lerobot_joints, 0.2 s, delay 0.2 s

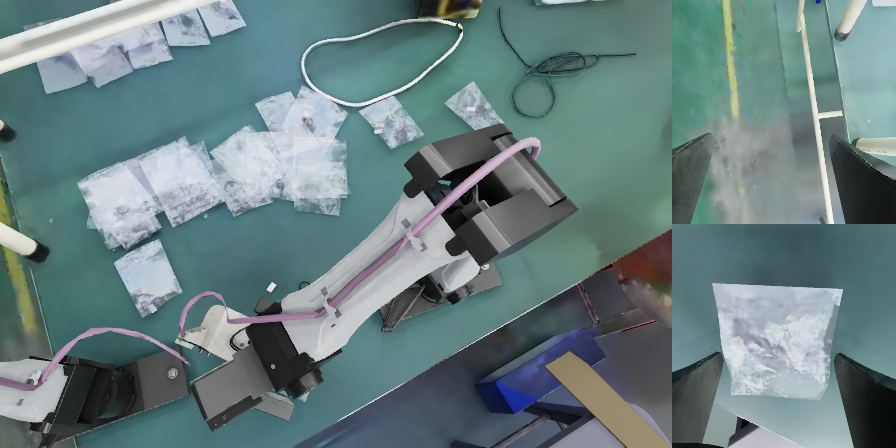R joints 102 93 50 -39 11 50, -48 3 23, 16 19 -97, 77 -64 1, 86. L joints 60 94 106 -64 46 44, 276 534 320, 84 2 -54, 1 -100 -2, 87. Camera -113 -37 709, 36 -14 -92, -33 -94 1
{"right_j1.pos": 101.5, "right_j2.pos": 92.6, "right_j3.pos": 50.3, "right_j4.pos": -39.1, "right_j5.pos": 11.4, "right_j6.pos": 50.3, "right_grip.pos": 99, "left_j1.pos": 60.4, "left_j2.pos": 93.7, "left_j3.pos": 106.4, "left_j4.pos": -64.4, "left_j5.pos": 46.3, "left_j6.pos": 43.7, "left_grip.pos": 100}

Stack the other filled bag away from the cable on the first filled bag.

{"right_j1.pos": 101.1, "right_j2.pos": 90.3, "right_j3.pos": 53.3, "right_j4.pos": -41.1, "right_j5.pos": 11.3, "right_j6.pos": 50.4, "right_grip.pos": 100, "left_j1.pos": 60.4, "left_j2.pos": 93.7, "left_j3.pos": 106.4, "left_j4.pos": -64.4, "left_j5.pos": 46.3, "left_j6.pos": 43.7, "left_grip.pos": 100}
